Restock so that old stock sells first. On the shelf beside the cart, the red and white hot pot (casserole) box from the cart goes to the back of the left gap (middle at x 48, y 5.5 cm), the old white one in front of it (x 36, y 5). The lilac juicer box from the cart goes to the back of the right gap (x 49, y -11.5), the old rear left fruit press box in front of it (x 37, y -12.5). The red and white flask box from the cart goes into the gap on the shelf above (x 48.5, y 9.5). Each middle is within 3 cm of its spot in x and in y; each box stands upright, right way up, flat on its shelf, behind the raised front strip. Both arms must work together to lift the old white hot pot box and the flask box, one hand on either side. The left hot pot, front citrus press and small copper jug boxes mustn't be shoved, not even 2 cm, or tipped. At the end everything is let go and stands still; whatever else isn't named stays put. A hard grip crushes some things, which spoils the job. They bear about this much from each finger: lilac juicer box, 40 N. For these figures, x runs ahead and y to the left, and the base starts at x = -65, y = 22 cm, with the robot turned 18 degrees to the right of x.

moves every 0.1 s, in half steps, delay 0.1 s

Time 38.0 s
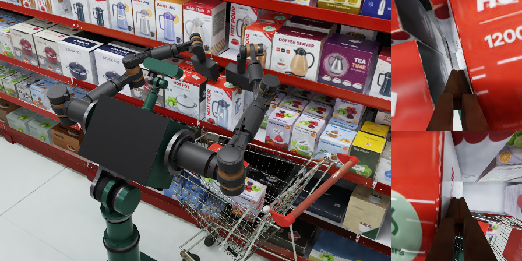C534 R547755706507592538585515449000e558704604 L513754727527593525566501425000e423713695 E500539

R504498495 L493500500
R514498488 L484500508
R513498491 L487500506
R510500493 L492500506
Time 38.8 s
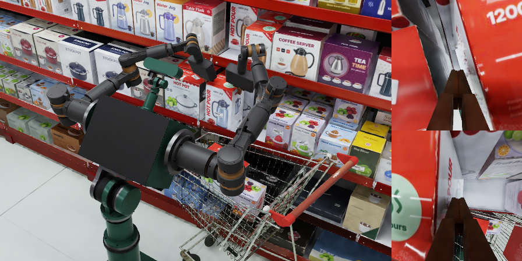C534 R545752701504592540585517450000e565703600 L509753723529593523564500423000e418713700 E500539

R454438427 L451438429
R452434424 L449434426
R452436424 L449434426
R473462456 L471460457
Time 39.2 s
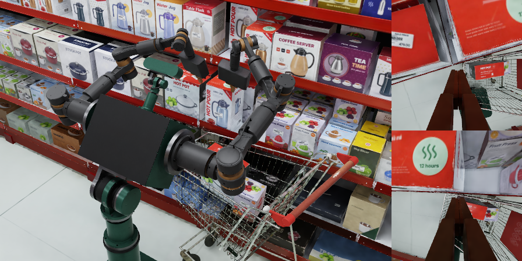C534 R536742688505592539585517450000e571697595 L501743710529593523564499423000e412708704 E500539

R493488490 L493488490
hold
hold
E500455
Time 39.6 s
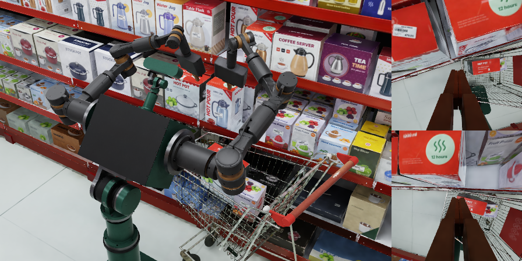C534 R532736682504591540585517451000e572694592 L497737704529593523563499423000e410705704 E500538

E500455
E500483
hold
hold
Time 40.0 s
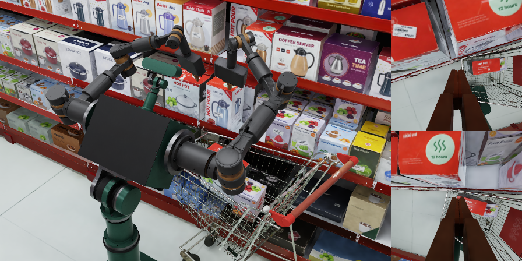C534 R532736682504591540585517451000e572694592 L497737704529593523563499423000e410705704 E500530

L501502504504500502500e502498499
L501504516517500503500e502494496
L501508531532502505500e502492496
L502508539546506508500e503490493
L503506544559510509500e503486493
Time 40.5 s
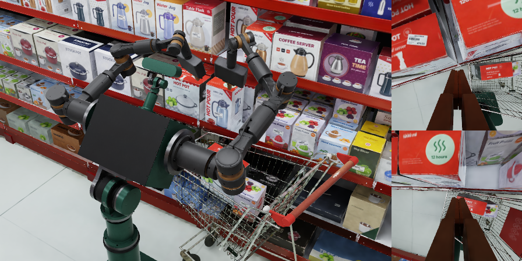C534 R532736682504591540585517451000e572694592 L497739709527588539563514424000e410704703 E500530

L504504545565514512500e502484492
L505502540570520516500e505482489
L507500529573524516500e505482489
L510506515571530520500e507484488
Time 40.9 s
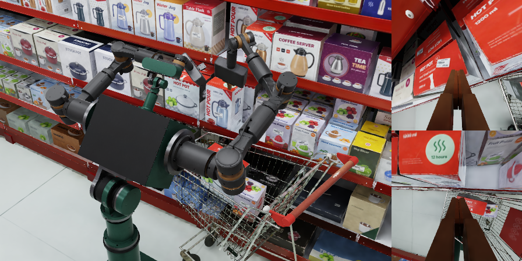C534 R532736682504591540585517451000e572694592 L498739718527561574550557435000e411700701 E500530

L510516501568534522500e507484488
L507526488563536526500e507486488
L502540477555538528500e506488491
L496550472545538528500e504488492
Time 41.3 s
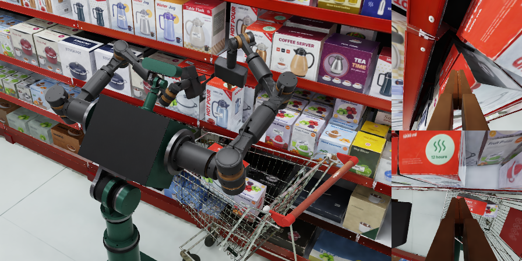C534 R532736682504591540585517451000e572694592 L500743718542526587524589462000e413697699 E500530

L489556469535534527500e503490493
L485556469527530526500e504492495
L482552473520524523500e504494495
L482540481514518517500e503496498
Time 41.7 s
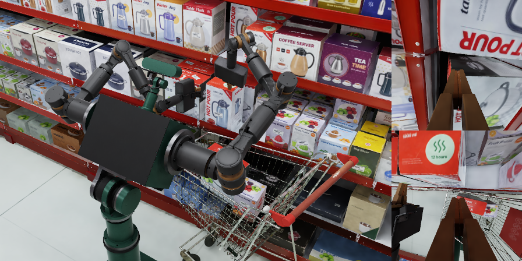C534 R532736682504591540585517451000e572694592 L498754712559515579498599483000e413695698 E500530

L488524489507510510500e502498499
L495510496e500500500
L500502500
hold
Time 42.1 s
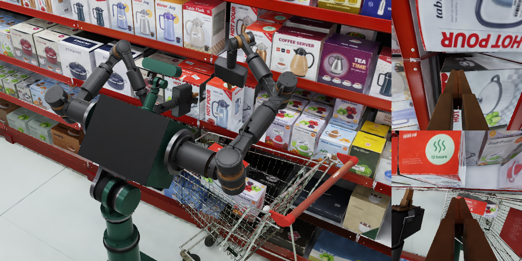C534 R532736682504591540585517451000e572694592 L496758710563515576491599488000e414695697 E500530

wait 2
R503508501501498494500e497500502
R509522503501496480500e491496504
R518538505502490460500e481492508
R524550508506484443500e475488509
R530552509510476431500e471484510
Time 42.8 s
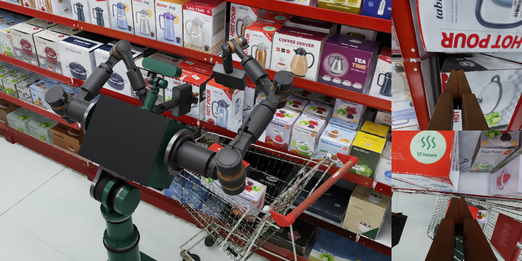C534 R535741683517589541588504454000e570693593 L496758710563515576491599488000e414695697 E500530

R531546511510468421500e466482510
R528534513510462414500e458480513
R518524512508456411500e454476514
R504518509506450412500e453474512
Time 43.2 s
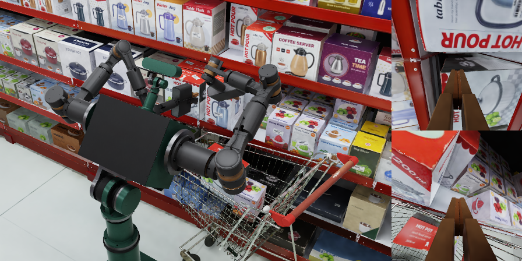C534 R543752686555559559582448475000e562689595 L496758710563515576491599488000e414695697 E500530

R490516507502446417500e455474508
R480516499500444423500e456474505
R474518491497446430500e459476503
R475522483493454440500e462480504
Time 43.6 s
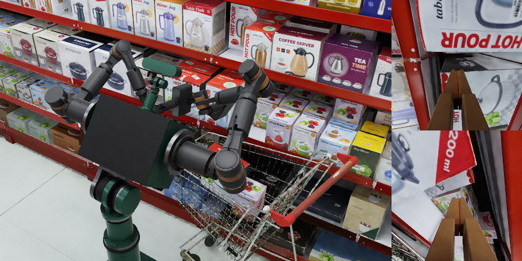C534 R542755687551523583542409499000e553683597 L496758710563515576491599488000e414695697 E500530

R476524482492462452500e466484503
R482520483492472467500e475488502
R489514488494484480500e486492500
R497506495497494492500e494498502
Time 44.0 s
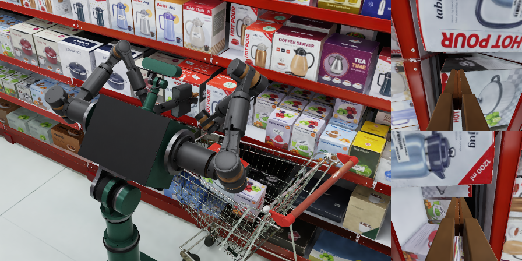C534 R538759684534514593511401510000e547680597 L496758710563515576491599488000e414695697 E500530

hold
hold
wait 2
R505502511500498500540 L507502507500500500540
R512504521502498499540 L516504516500500500540
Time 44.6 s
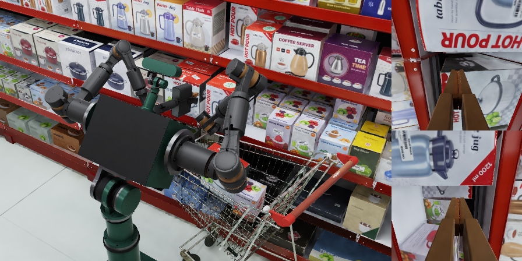C534 R538759684533514593509401511000e546680597 L496758710563515576491599488000e414695697 E500530

R515502523502500499540 L519506521502498499540
R512504521500500500540 L516506521500498500540
R511504519500500500540 L514506517500500500540
R511504519500500500530 L513504516500500500530
